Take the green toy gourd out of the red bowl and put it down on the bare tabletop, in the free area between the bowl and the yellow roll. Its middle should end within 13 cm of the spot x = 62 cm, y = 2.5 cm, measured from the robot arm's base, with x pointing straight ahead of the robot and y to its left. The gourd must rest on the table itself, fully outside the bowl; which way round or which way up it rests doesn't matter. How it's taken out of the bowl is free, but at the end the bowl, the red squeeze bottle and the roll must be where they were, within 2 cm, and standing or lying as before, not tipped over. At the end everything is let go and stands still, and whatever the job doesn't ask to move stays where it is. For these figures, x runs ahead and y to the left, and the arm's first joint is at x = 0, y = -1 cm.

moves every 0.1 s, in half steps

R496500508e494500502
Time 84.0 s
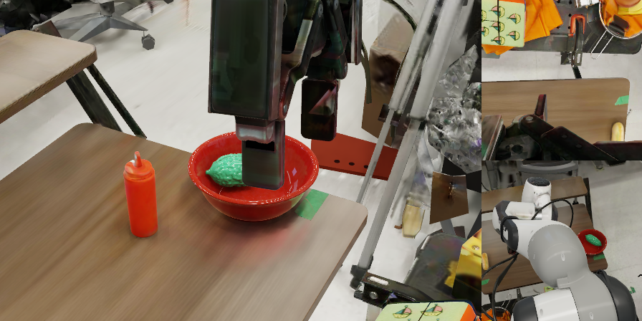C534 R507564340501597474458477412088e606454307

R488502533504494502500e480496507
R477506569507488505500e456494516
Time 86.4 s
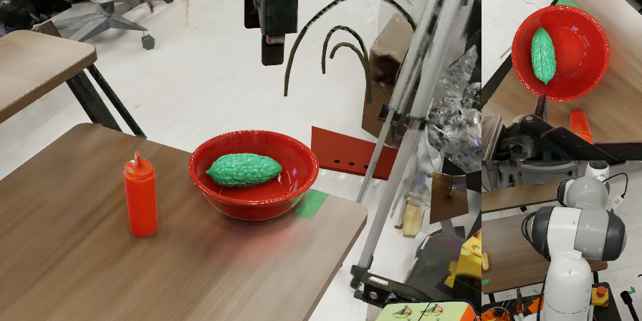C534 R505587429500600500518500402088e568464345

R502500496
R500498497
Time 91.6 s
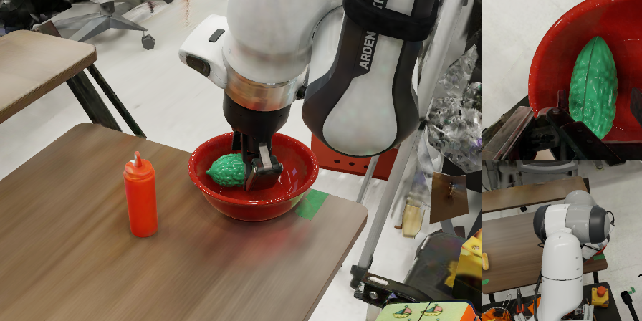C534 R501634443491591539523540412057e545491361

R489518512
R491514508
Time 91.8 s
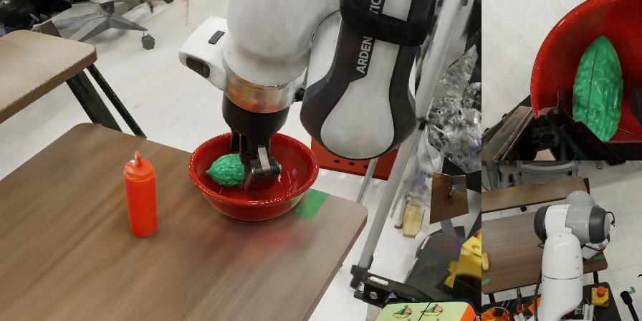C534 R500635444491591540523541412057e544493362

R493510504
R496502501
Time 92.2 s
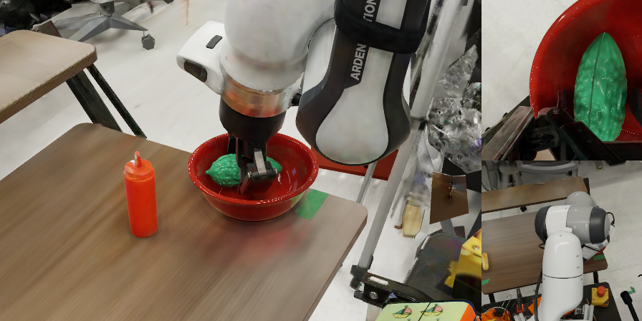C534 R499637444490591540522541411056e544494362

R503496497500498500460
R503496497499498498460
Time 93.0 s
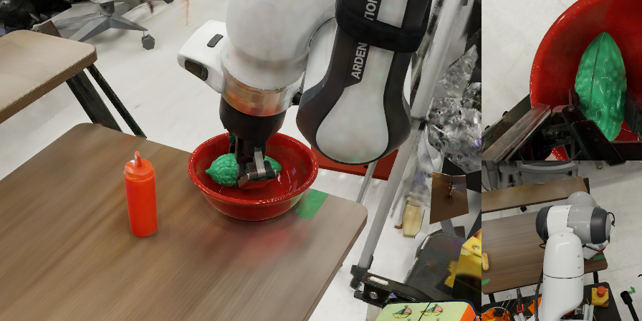C534 R499636444489591539522541411038e544494363

R505496496
R505496496
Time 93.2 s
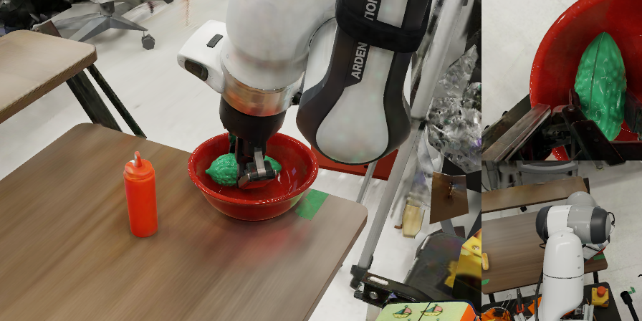C534 R499636444489591539523541412038e545494363

R505496496
R503496497
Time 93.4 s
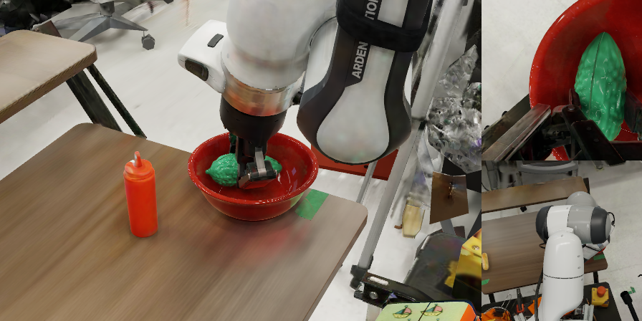C534 R499636444489591539523541411038e545494363

R503498497
hold
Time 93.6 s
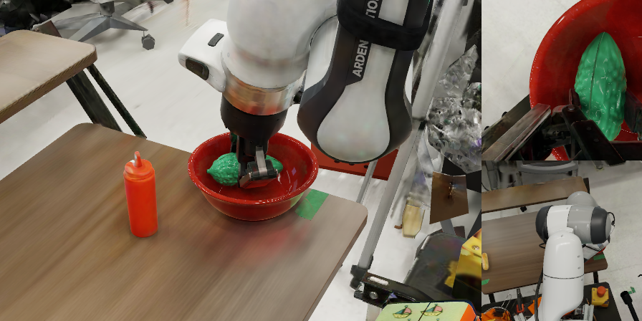C534 R499636444490591539523541411038e545493363

hold
R502476490
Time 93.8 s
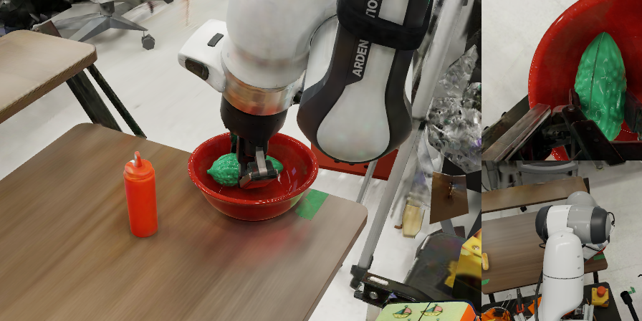C534 R499636444490592539523540411038e545493362

R506452482
R507412465
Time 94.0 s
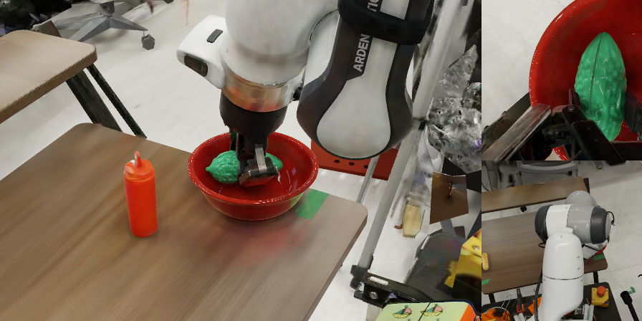C534 R499633443490591539523540411038e546490361

R512382451
R503366432496500498490
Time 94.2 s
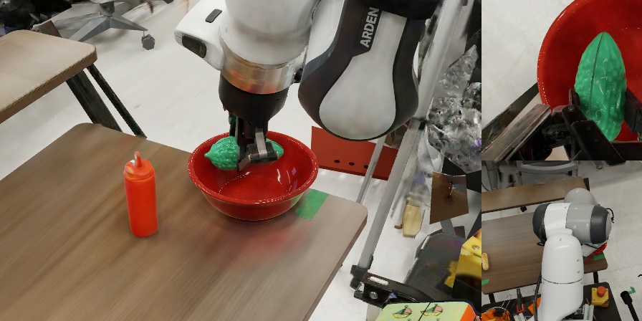C534 R499625440490591540523541412038e549484358

R495360419489500496490
R472376401482500497490
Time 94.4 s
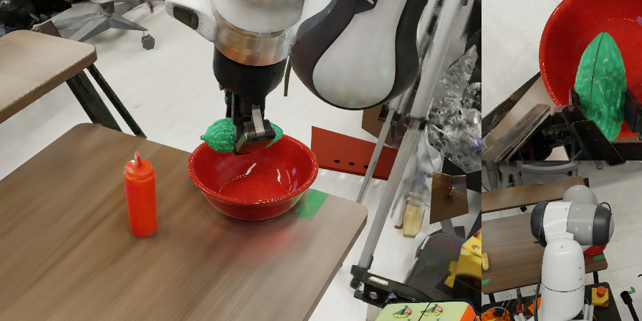C534 R498616434492592537523538411038e554476353

R457392392476500496490
R451426400476500496490
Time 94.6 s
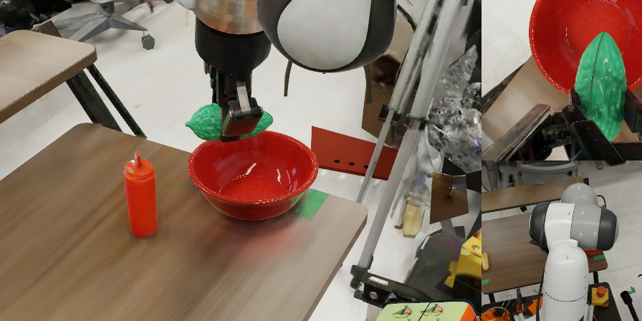C534 R494607426493594532524533409038e560470349

R447454411477500498490
R448478429480502498490
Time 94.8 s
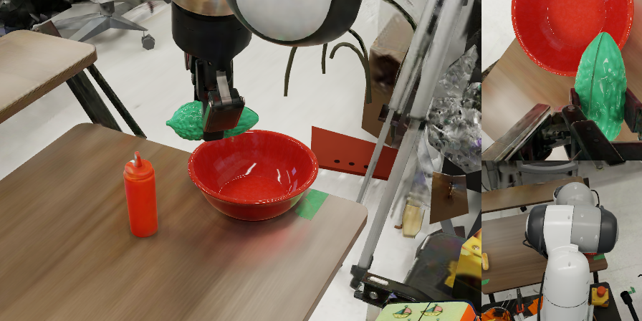C534 R491603420494596528525529408038e562467346

R446496438482502500490
R440504443482502500490
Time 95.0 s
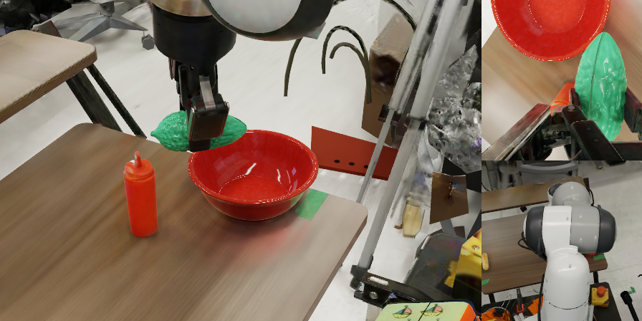C534 R487603412496597523526523406038e562467344

R450504468487502500490
R442510471486504502490
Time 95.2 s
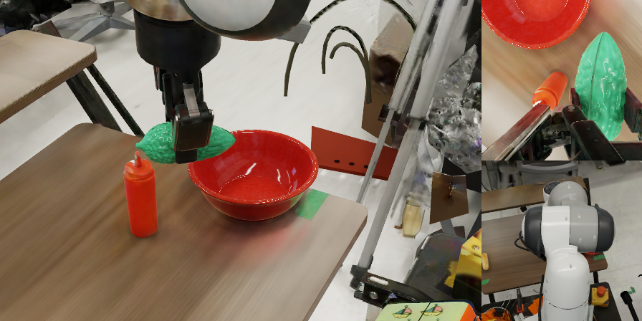C534 R484603407497598520526520406038e561467343

R433518470484504500490
R439520480486504502490
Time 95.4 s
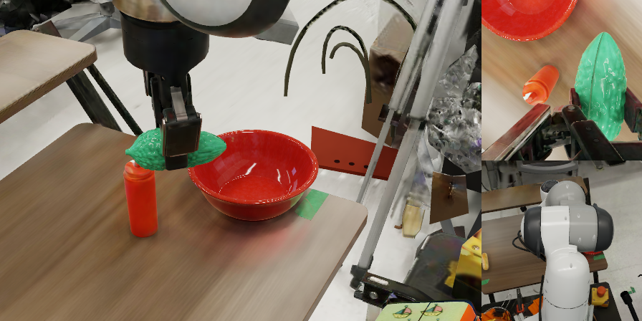C534 R481603404498599517526517405038e561467343

R429532474486504502490
R423542470483504501490
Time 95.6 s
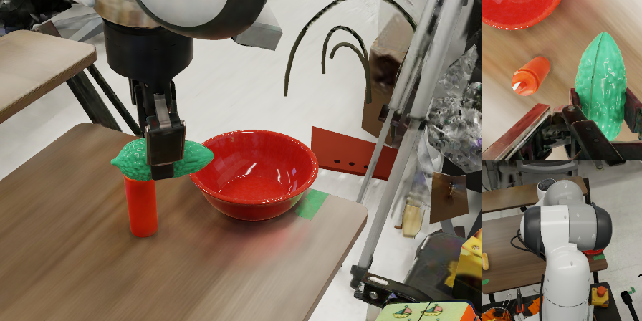C534 R478604401499599514526514404038e559468344

R434538480486504502490
R428548476484504500490
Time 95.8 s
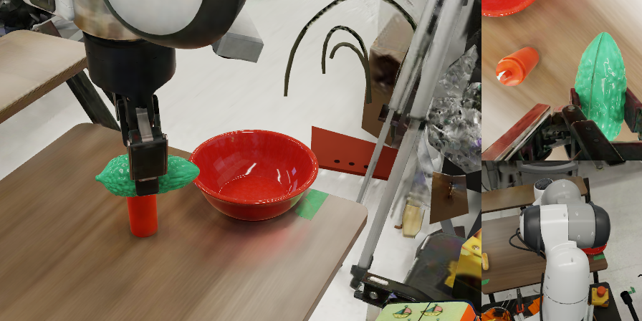C534 R475606397499599511526510404038e557470345

R426556473483504501490
R435548481486504502490
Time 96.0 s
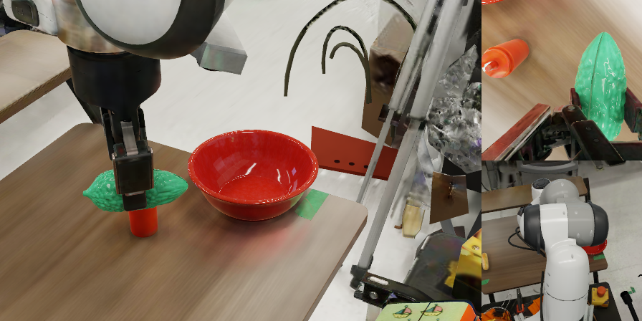C534 R472609394500600508527507404038e554472346

R432558481486504502490
R431568479484506500490
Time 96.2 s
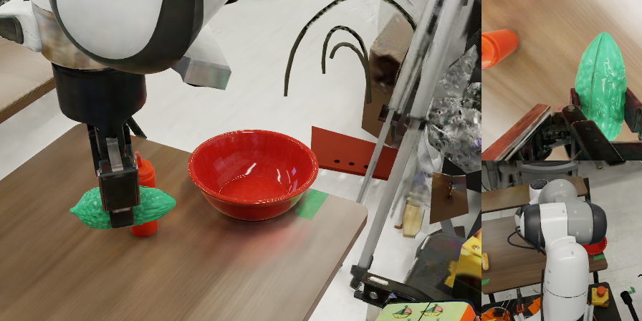C534 R469612392501600505527504404038e552474348

R440558487486506502490
R439570489490506503490
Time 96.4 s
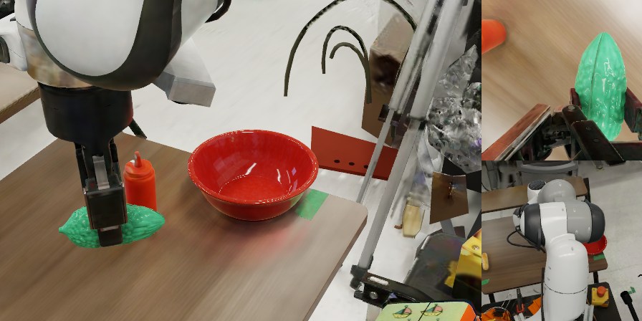C534 R467616390502600502528501404038e549477349

R441578489494506505490
R448568494495508504490
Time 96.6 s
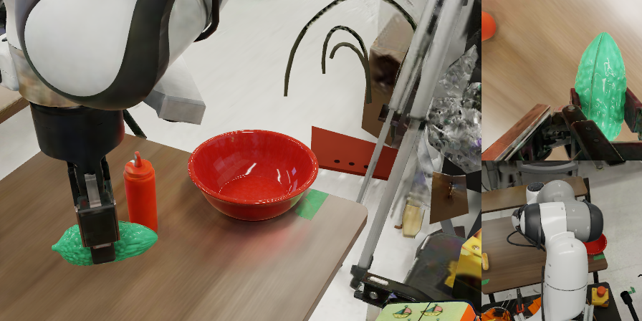C534 R465620387503600500528499404038e547480351

R449572498498508504490
R451570507501508507490
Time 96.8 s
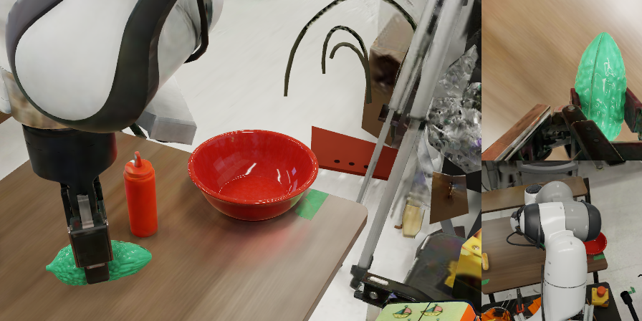C534 R464623386503600499528498404038e545482351

R455568512501508507490
R460556518504510507490
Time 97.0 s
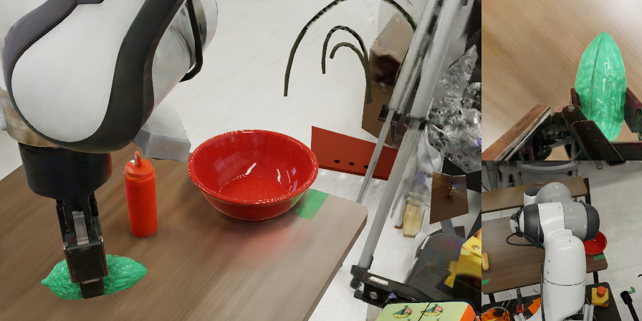C534 R463627385503600498529498404038e543484352

R464552519504510507490
R465546521504508507490
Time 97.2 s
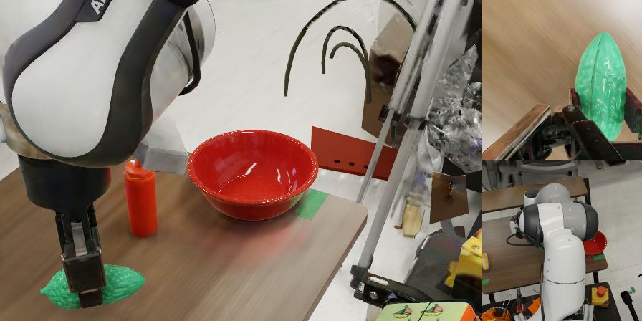C534 R462630384503600498528497404038e542487353

R468542521504508507490
R468542521505508506490
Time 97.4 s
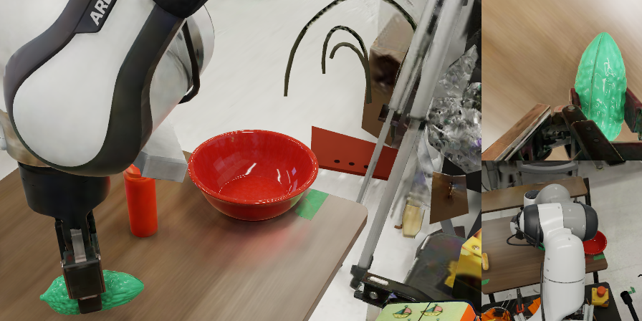C534 R462632384503600498528497404038e541488353

R471536521505508506490
R470536520505508506490
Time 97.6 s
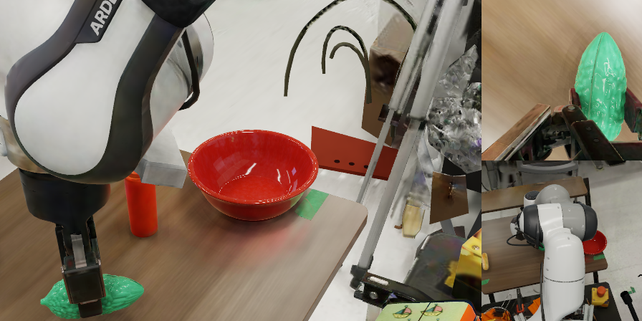C534 R461633384503600498528498404038e540489353

R470536520502508506490
R471538521502508506490
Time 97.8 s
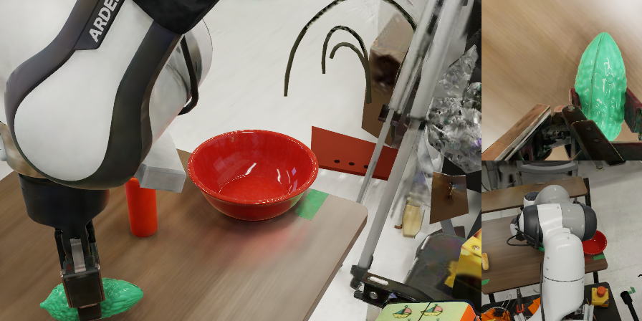C534 R461634384503600498528498404038e540489354

R474534522504508507490
R474530522505508506490
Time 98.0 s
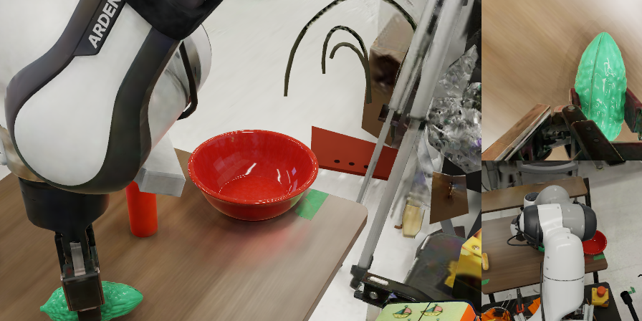C534 R461635384503600498528497404038e539490354

R474524522505508506490
R473520520505508506490
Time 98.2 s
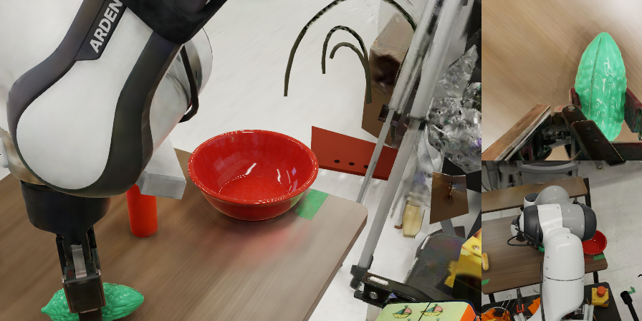C534 R461636384503600498528497404038e539491354

R473518520505508506490
R474518519505508506490
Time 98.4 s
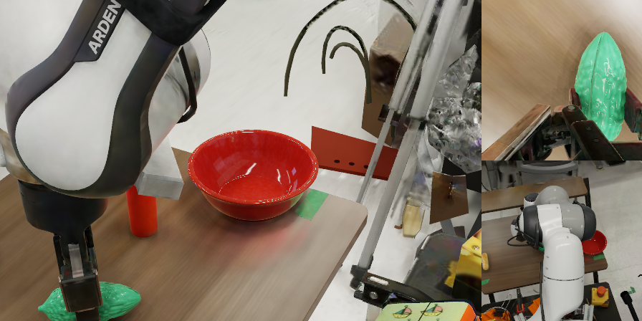C534 R460636385502600499527499404038e539491354

R480518517502506506490
R486516512
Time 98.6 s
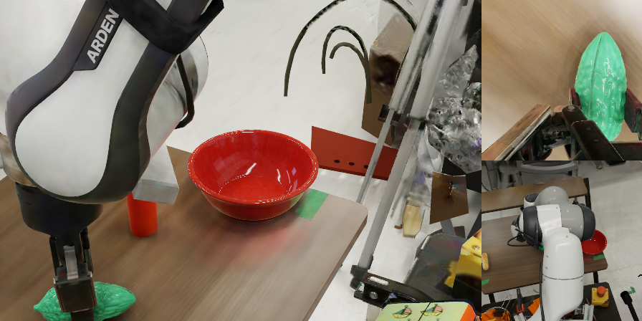C534 R459637386501600500526500403038e538492354

R492510506
R498508504
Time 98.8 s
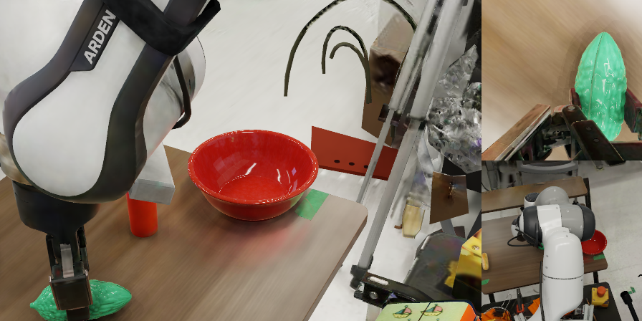C534 R458637387500600500525500403038e538493355

R502508499
R503508497
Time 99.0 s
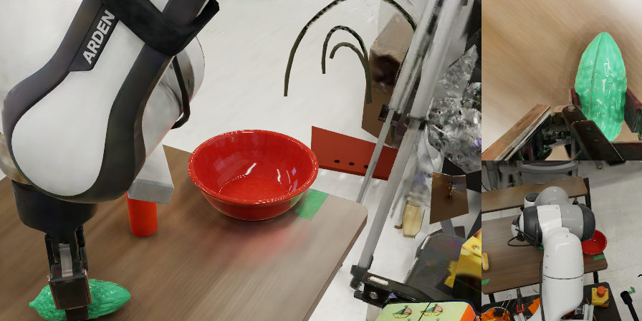C534 R457638387500600500524500403038e538493355

R503508497
R505504496499500498540
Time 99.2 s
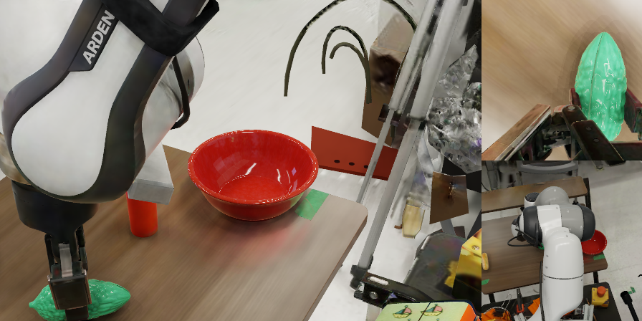C534 R457638387500600500524500403038e538493355

R505500496499500498540
R506498498499500498540
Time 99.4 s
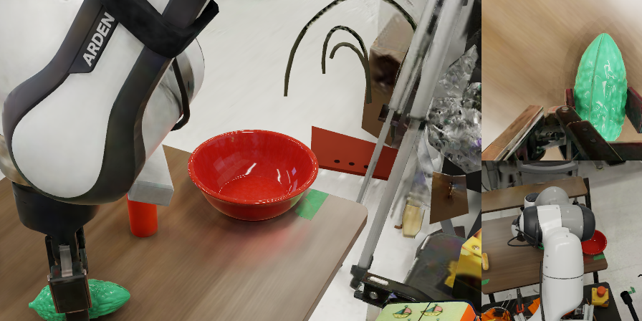C534 R457638387500600500524500403051e537494355

R504492499499498498540
R503464500500498500532
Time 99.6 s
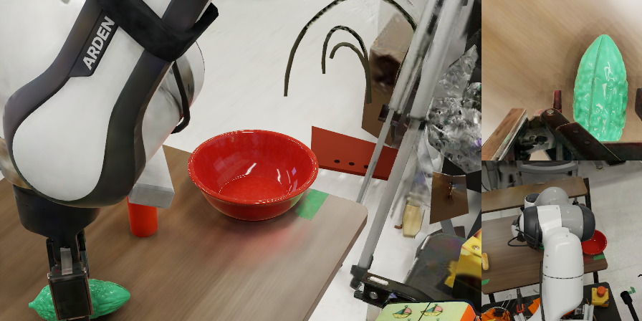C534 R457639387500600500524500403069e537494355

R502438499500498500523
R506402498500498500514
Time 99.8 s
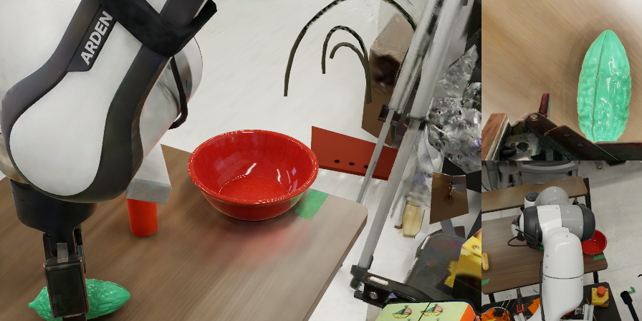C534 R456637388499600501524501403085e538493355

R511372494499498498505
R518352487
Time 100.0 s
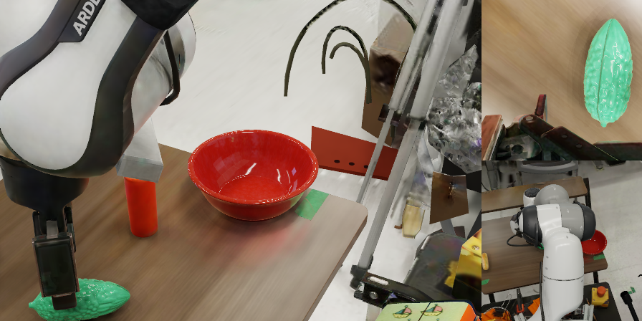C534 R454630389498600502524503403087e539490353

R526344481495500494500
R533382477493500495500
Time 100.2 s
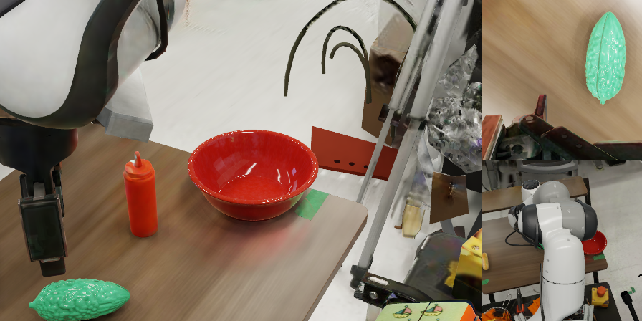C534 R453620390498600503524503403087e542485351

R538424474493498495500
R539462472492496496500
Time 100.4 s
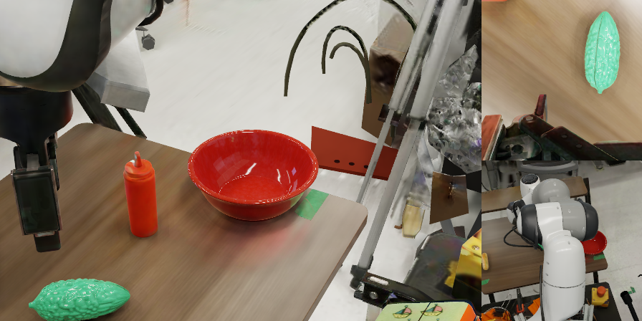C534 R453614390498600504523504403087e544482350

R537484472491496495500
R534488475492496496500
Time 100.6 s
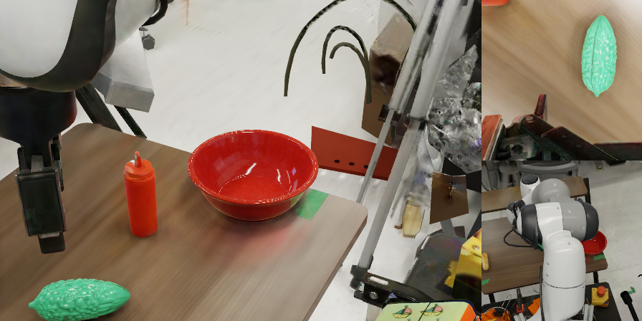C534 R455615389499600503523503403087e545481350

R528484477492496496500
R524480482493496498500
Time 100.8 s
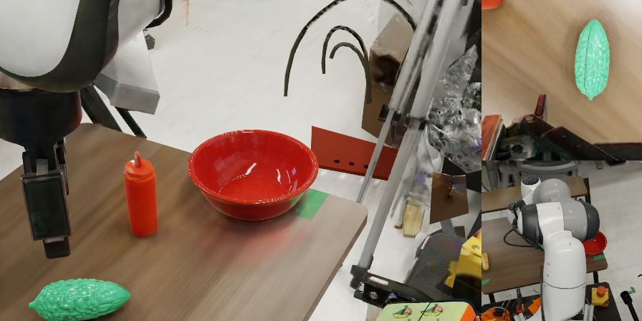C534 R456615388500600501524501403087e545481350

R518480487
R511486494
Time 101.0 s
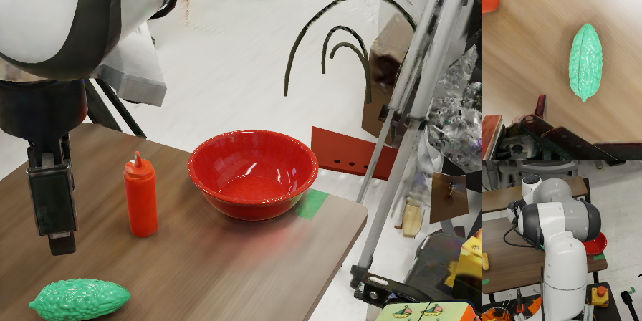C534 R458613387500600500525500403087e547479349

R506494498
hold
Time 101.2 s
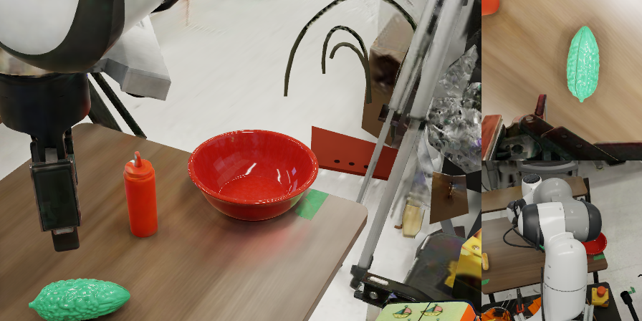C534 R458612387500600500525500403087e547478349

R497504500
R496506501
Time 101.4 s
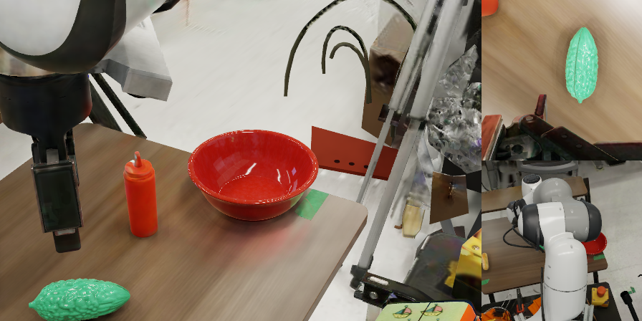C534 R459612386500600500525499403087e547478349

R494504502
R494504502
R494504502
R494504502
R494504502
R494504502
R494504502
R494504502
R494502502
R494502502
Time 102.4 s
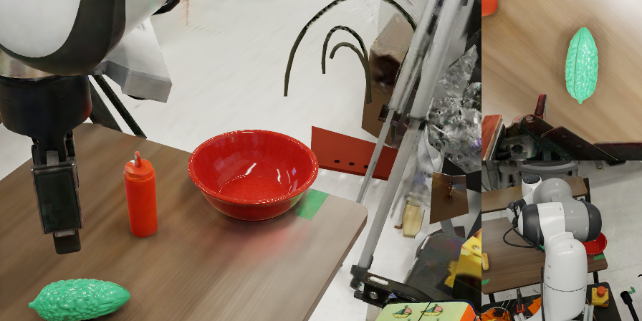C534 R458612386500600499525499403087e547478349

R494500502
R497500503
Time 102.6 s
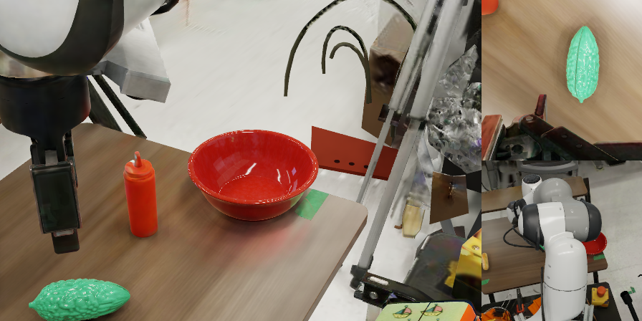C534 R458612387500600499525499403087e547479349

hold
hold
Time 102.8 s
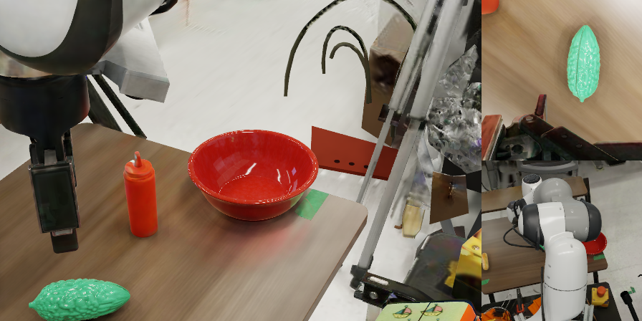C534 R458612387500600499525499403087e547479349

hold
hold
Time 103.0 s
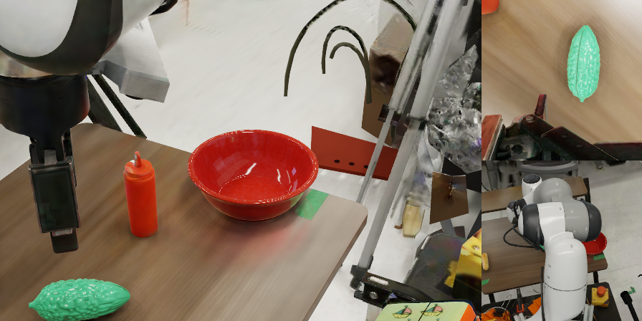C534 R458612387500600499525499403087e547479349

hold
hold
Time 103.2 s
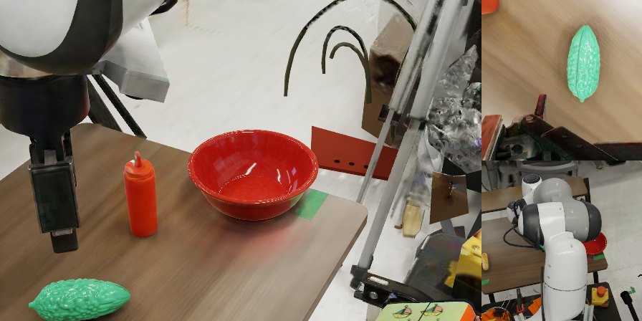C534 R458612387500600499525499403087e547479349

hold
hold
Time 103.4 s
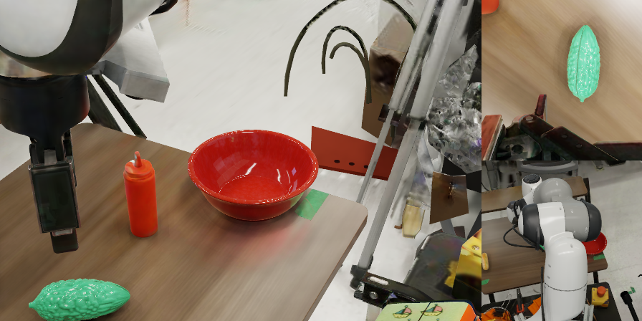C534 R458612387500600499525499403087e547479349

hold
hold
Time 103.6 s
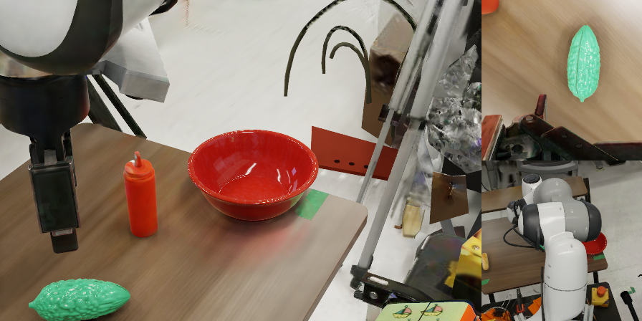C534 R458612387500600499525499403087e547479349

hold
hold
